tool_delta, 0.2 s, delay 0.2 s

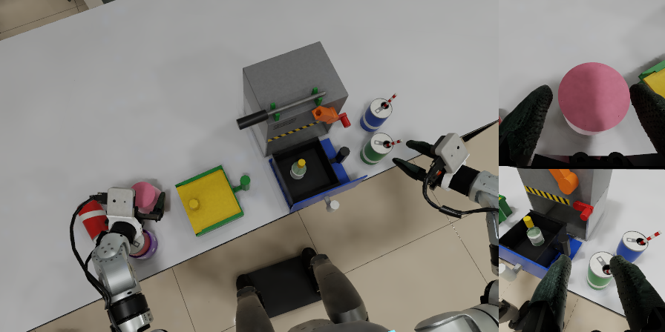R 312 695 240, -66 46 59, 67 0 74, 38. L -236 791 173, 7 62 78, 100 -1 -9, 74. Camera 869, 0 96 29, 100 0 0

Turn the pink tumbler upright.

R500500500500500500501 L500500500500500500458
